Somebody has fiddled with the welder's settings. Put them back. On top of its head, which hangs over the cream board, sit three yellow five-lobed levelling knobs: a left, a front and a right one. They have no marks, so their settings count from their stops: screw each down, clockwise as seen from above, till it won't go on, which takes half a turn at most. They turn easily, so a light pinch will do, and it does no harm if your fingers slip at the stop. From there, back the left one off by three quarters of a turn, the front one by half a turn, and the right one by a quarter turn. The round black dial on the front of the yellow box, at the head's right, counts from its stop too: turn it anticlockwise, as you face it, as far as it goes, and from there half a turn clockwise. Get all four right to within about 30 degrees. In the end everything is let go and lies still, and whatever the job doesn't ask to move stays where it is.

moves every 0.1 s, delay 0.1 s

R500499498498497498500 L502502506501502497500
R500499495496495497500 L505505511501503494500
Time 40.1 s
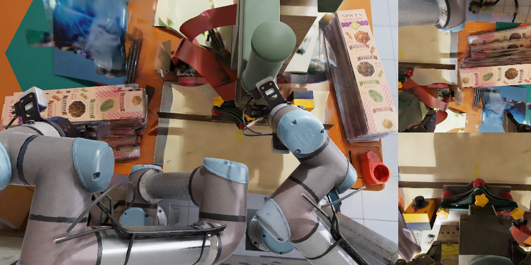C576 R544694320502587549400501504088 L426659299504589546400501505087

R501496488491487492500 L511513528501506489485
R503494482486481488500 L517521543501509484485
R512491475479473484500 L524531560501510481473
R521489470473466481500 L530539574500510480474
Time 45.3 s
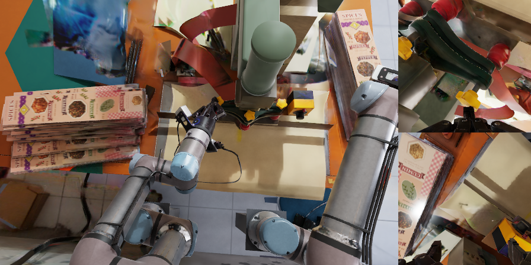C576 R621706333481594529416500446088 L505731341530545584416554502000

L500503500
L500503500
L500503500
L500503500
L500503500
L500503500
L500503500
L499503502
L499502504
L500502506
L501502508
L502502509
L504502509
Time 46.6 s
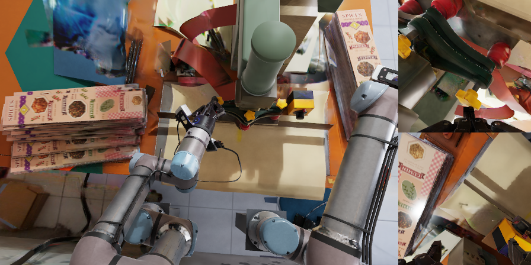C576 R621706333481594529416500446088 L505731342530545584416554502000

L503502507
L503502505
L502502503
L501502502
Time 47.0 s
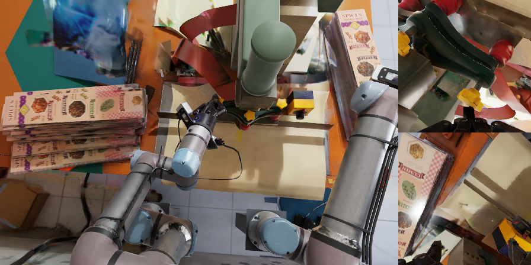C576 R621706333481594529416500446088 L506731343530545584415553502000

L501502501
L500502501
L500502501
L500502501
L500502501
L500502501
L500502501
L500502501
L500502500
L502502502
L505502503
L508502503
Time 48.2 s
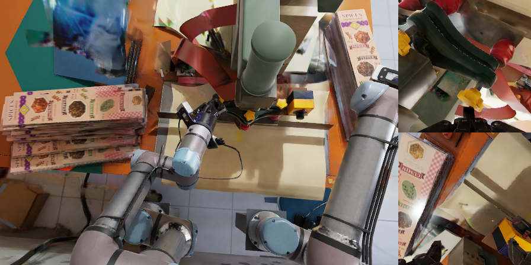C576 R621706333481594529416500446088 L506731344530545584415553502000

L510502502
L508502501
L506502501
L504502501
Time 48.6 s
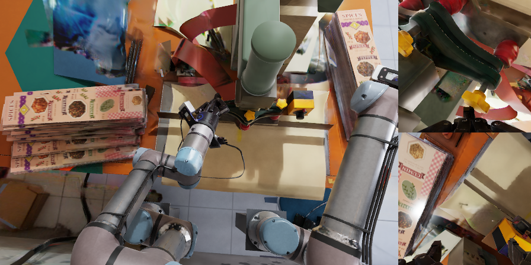C576 R621706333481594529416500446088 L508731344530545584415553502000

L502502501
L501502501
L500502500
L500502500
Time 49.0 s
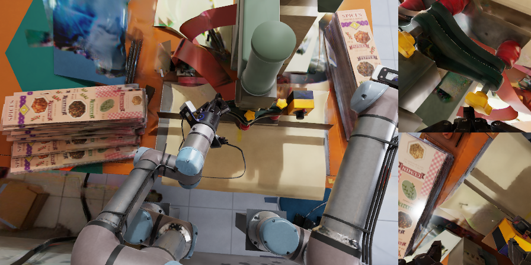C576 R621706333481594529416500446088 L509731344530545584415553502000

L500502500
L500502500
L500502500
L500502500
L500502500
L500502500
L503502499
L505502499
L507502497
L508502495
L506502496
L504502497
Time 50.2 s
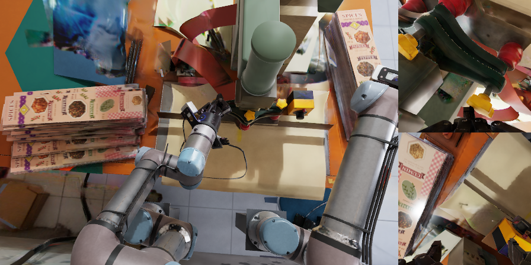C576 R621706333481594529416500446088 L510731343530545584415553502000

L503502498
L502502499
L501502499
L501502500
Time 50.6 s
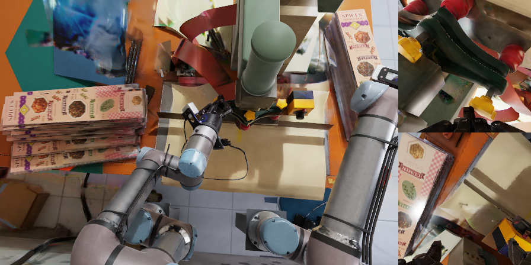C576 R621706333481594529416500446088 L511731343530545584415553502000

L500502500
L500502500
L500502500
L500502500
L500502500
L500502500
L500502500
L501503498
L502503496
L502503493
L501503491
L500503493
L500503495
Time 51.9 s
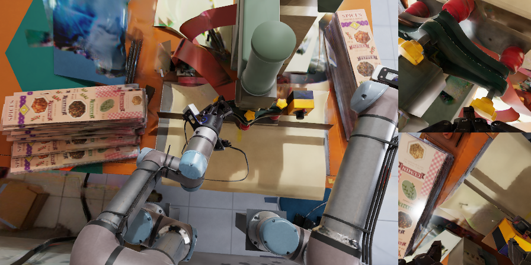C576 R621706333481594529416500446088 L511731341530545584416553502000

L500503497
L500503498
L500503499
L500503499
L500503499
L500503499
L500503499
L500503499
L500503499
L500503500
L500503500
L500503502
L500503505
L499503508
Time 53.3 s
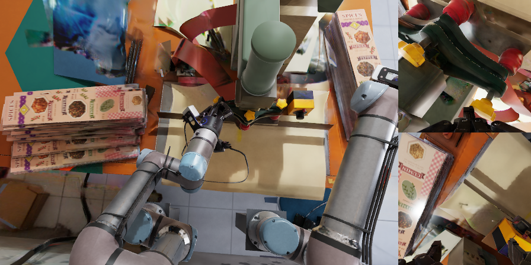C576 R621706333481594529416500446088 L511731341530545584416554502000

L497503510
L497503509
L497503507
L498503504
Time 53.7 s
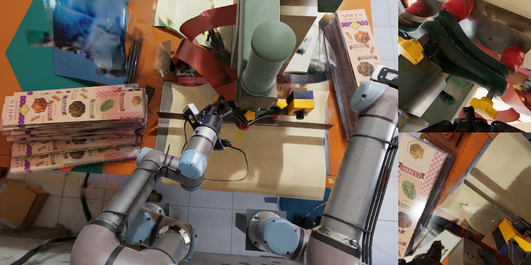C576 R621706333481594529416500446088 L511731343531545584416554502000

L499503503
L499503502
L499503501
L499503501
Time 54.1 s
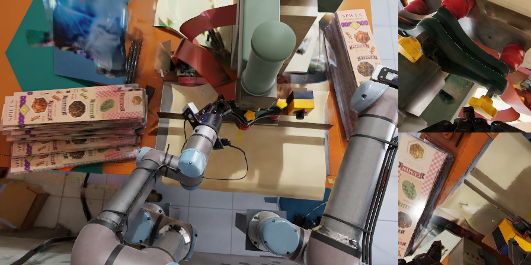C576 R621706333481594529416500446088 L511731343531544584416554502000

L499503501
L499503501
L499503501
L499503501
L499503501
L499503500
L499503500
L497503502
L495503504
L492503505
L490503505
L492503503
L494503502
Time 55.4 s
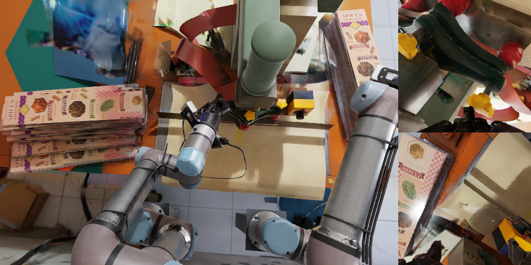C576 R621706333481594529416500446088 L509731344531545584416554502000

L496503501
L497503501
L498503500
L499503500
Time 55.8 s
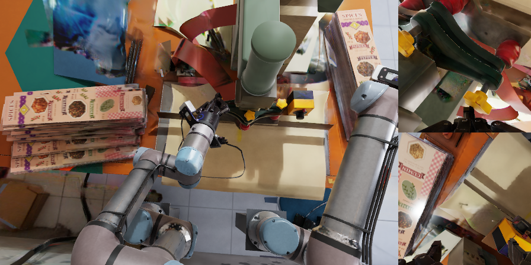C576 R621706333481594529416500446088 L508731345531545584416554502000

L499503500
L499503500
L499503500
L499503500
L499503500
L499503500
L499503500
L496503500
L494503499
L491503497
L490503495
L492503496
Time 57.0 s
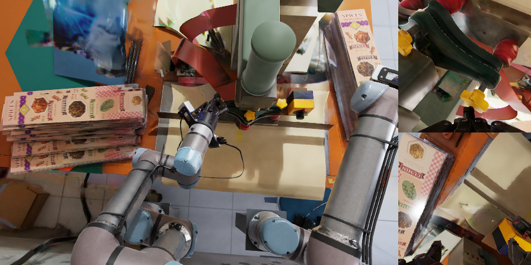C576 R621706333481594529416500446088 L507731344531545584416554502000

L495503497
L497503498
L498503499
L498503500
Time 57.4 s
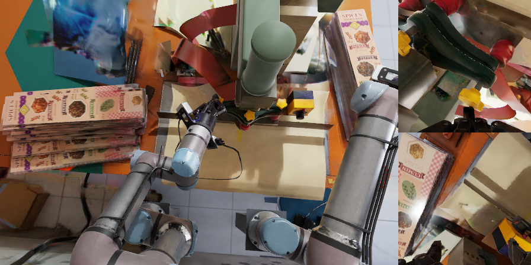C576 R621706333481594529416500446088 L506731343531545584416554502000

L498503500
L499503500
L499503500
L499503500
L499503500
L499503500
L499503500
L499503500
L498503498
L497503495
L497503492
L498503490
L498503492
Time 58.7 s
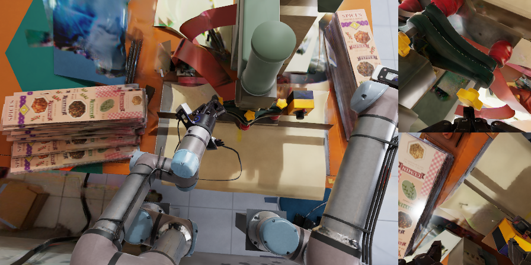C576 R621706333481594529416500446088 L505731342530545584416554502000

L499503494
L499503497
L500503498
L500503499
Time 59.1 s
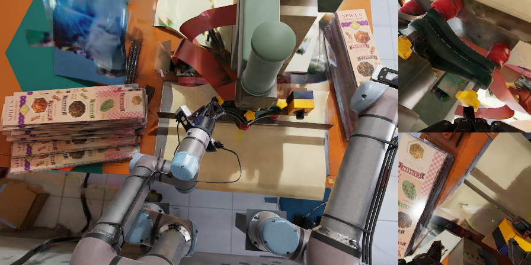C576 R621706333481594529416500446088 L505731341530545584416554502000

L500503499
L500503499
L500503499
L500503500
L500503500
L500503500
L500503500
L500503500
L501503498
L502503495
L504503494
L506503493
L505503494
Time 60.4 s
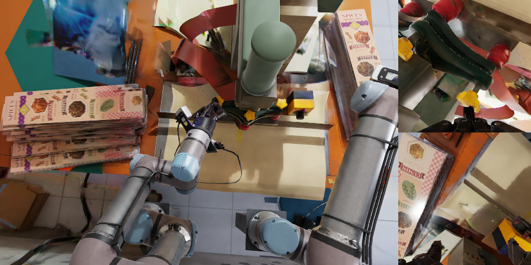C576 R621706333481594529416500446088 L506731340530545584415553502000

L504503496
L502503497
L501503498
L500503499
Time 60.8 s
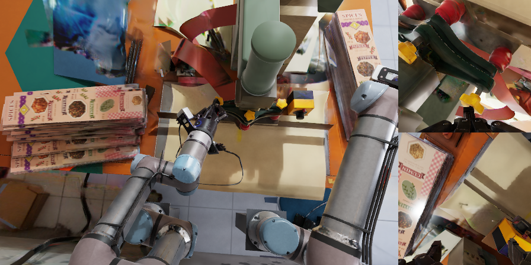C576 R621706333481594529416500446088 L507731339530545584416553502000

L500503499
L500503499
L500503500
L500503500
L500503500
L500503500
L500503500
L500503500
L502503499
L504503499
L506503499
L507503499
L506503500
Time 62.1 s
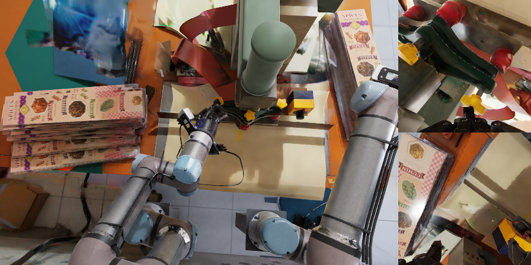C576 R621706333481594529416500446088 L508731339530544584416553502000

L504503500
L503503500
L501503500
L501503500
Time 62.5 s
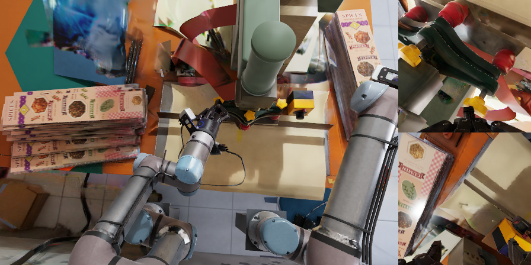C576 R621706333481594529416500446088 L509731339530544584416553502000

L501503500
L501503500
L501503500
L500503500
L500503500
L500503500
L500503500
L500503500
L500500500
L500497500
L502494494500504501500
L505492487501508502500
L518489476502511504500
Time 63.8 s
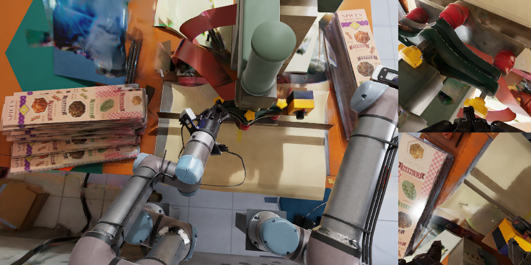C576 R621706333481594529416500446088 L509731338531545584415553503000

L530489466503512506500
L544492465503508507500
L555494465502504507500
L563497475502498506500
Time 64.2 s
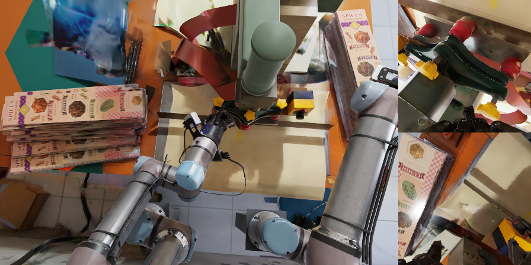C576 R621706333481594529416500446088 L517729330536545582413549512000

L568500483501494505500
L563502495500492504500
L557503504500491503500
L543504508500493502500
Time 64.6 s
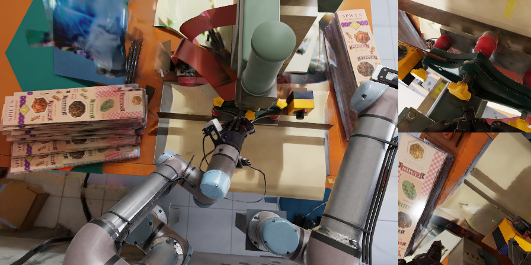C576 R621706333481594529416500446088 L532729327530546583411545507000

L531503510500494501500
L520506508500497501500
L512508506
L506507504
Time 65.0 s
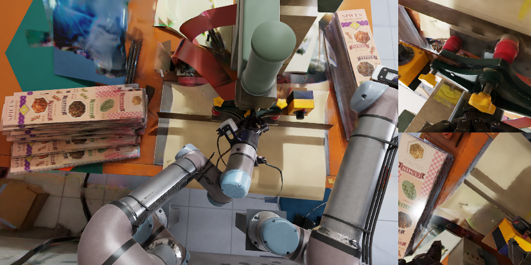C576 R621706333481594529416500446088 L539730329526547584410544503000

L503504503
L502502502
L501502501
L501502501
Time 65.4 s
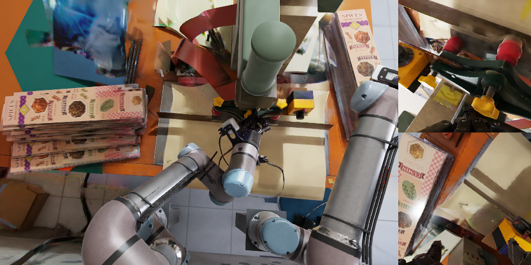C576 R621706333481594529416500446088 L539731329526546585410544503000

L501502500
L501502500
L501502500
L501502500
L501502501
L501502501
L501502501
L500502501
L500502496
L499502493
L498502490
L496502489
L496502491
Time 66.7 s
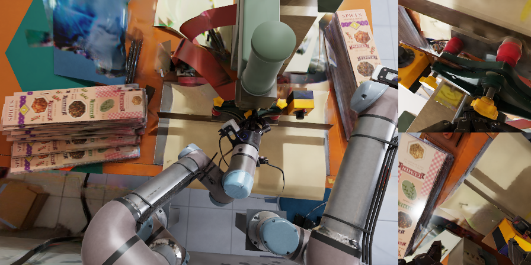C576 R621706333481594529416500446088 L539731328526546585410544504000

L497502494
L498502497
L499502498
L500502499
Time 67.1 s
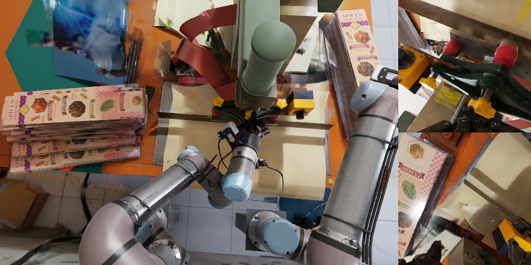C576 R621706333481594529416500446088 L539731326526546585410544504000

L500502499
L500502500
L500502500
L500502500
L500502500
L500502500
L500502500
L500502500
L497502498
L495502496
L492502496
L491502496
L492502498
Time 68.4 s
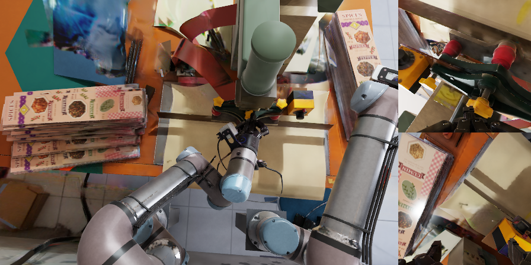C576 R621706333481594529416500446088 L537731325526546585410544504000

L494502499
L496502499
L498502500
L498502500
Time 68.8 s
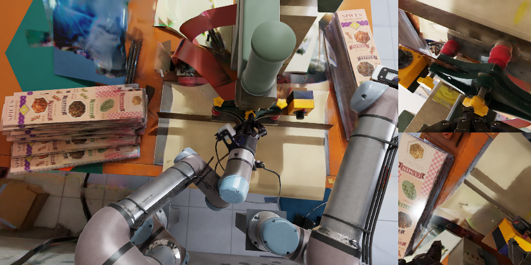C576 R621706333481594529416500446088 L536731325526546585410544504000

L499502500
L499502500
L499502500
L499502500
L499502501
L499502501
L499502501
L499502501
L497503501
L495503502
L493503503
L492503504
L493503503
L495503503
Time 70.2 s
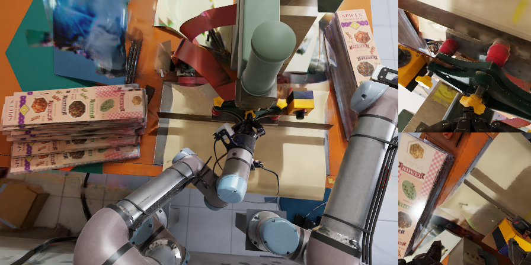C576 R621706333481594529416500446088 L535731326526546585411545504000

L497503502
L498503501
L499503501
L499503501
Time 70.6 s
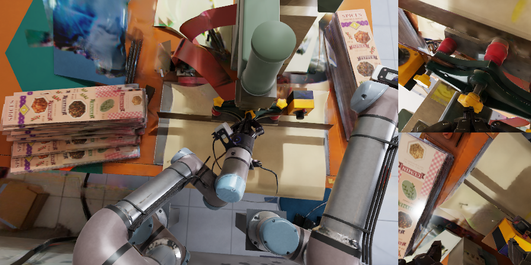C576 R621706333481594529416500446088 L534731326526546585411545504000

L499503501
L499503501
L499503500
L499503500
L499503500
L499503500
L499503500
L499500501
L499496501
L498496504
L498496508
L498496511
L498497513
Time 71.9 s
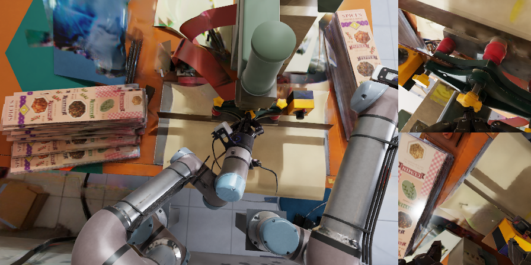C576 R621706333481594529416500446088 L534730327526547584410544503000

L498500511
L499502508
L500504506
L500505504
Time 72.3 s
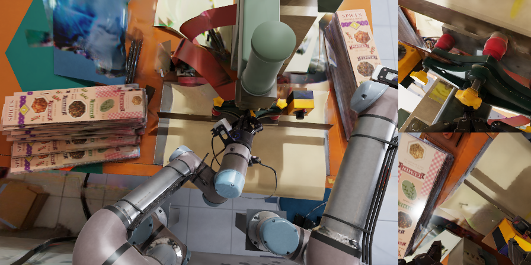C576 R621706333481594529416500446088 L533730329526547584410544503000

L500504499
L499503496
L500503492
L501503490
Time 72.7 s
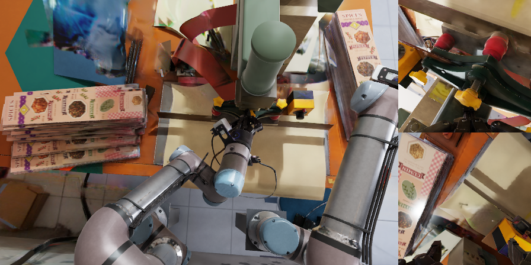C576 R621706333481594529416500446088 L533731329526546585410544503000

L502503491
L502503493
L501503496
L501503498
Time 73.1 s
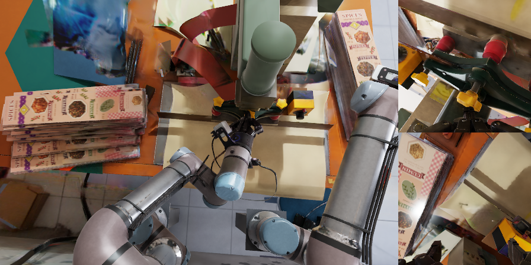C576 R621706333481594529416500446088 L534731327526546585410544504000

L500503499
L500503499
L500503499
L500503499
L500503499
L500503500
L500503500
L500503500
L500503500
L502503498
L504503496
L506503495
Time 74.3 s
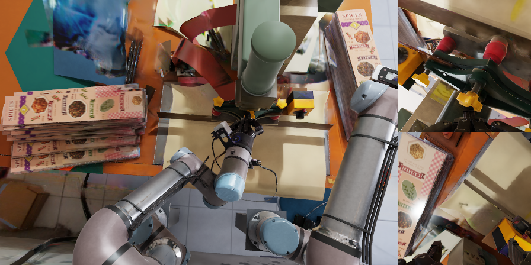C576 R621706333481594529416500446088 L534731326526546585410544504000

L509503495
L508503496
L506503497
L504503499
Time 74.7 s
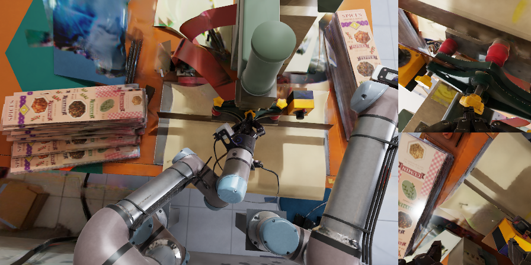C576 R621706333481594529416500446088 L535731325526546585410544504000

L502503499
L501503500
L501503500
L501503500
L501503500
L501503500
L501503500
L501503500
L501503500
L501503500
L503503500
L506503500
L508503502
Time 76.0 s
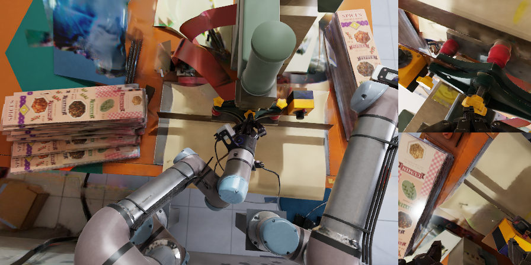C576 R621706333481594529416500446088 L536731325526546585410544504000

L509503503
L507503503
L505503502
L503503501
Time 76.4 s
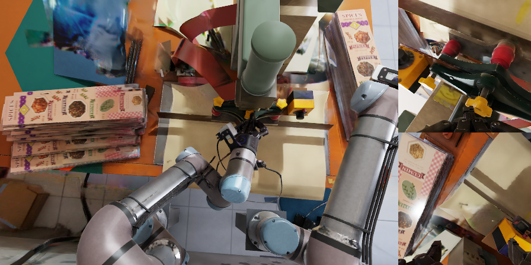C576 R621706333481594529416500446088 L538731326526546585410544504000

L502503501
L501503500
L501503500
L501503500
L501503500
L501503500
L501503500
L501503500
L501503500
L501503500
L503503503
L505503506
L504503506
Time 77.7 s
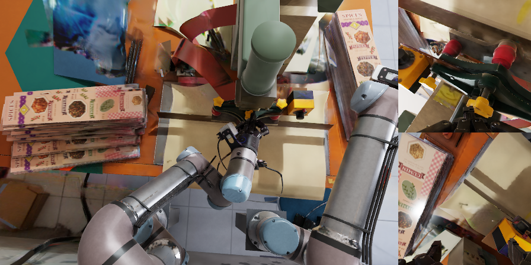C576 R621706333481594529416500446088 L538731326526546585410544503000

L504503505
L502503503
L501503502
L501503501
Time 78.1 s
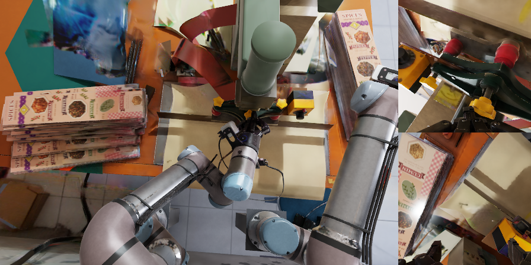C576 R621706333481594529416500446088 L539731327526546585410544503000

L501503501
L501503501
L501503501
L501503501
L501503500
L500503500
L500503500
L500503500
L500500500
L500497500
L503495494499497499500
L505494488499495498500
L521492487499487494500
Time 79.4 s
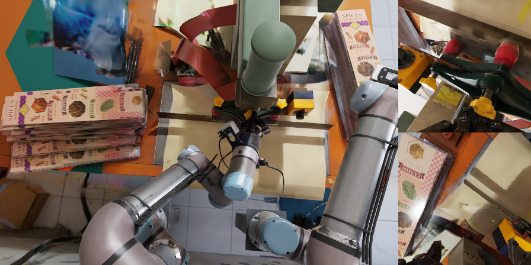C576 R621706333481594529416500446088 L539731326525547585410544502000

L536491488498480491500
L550495499497477489500
L558497508497475488500
L560501520497477489500
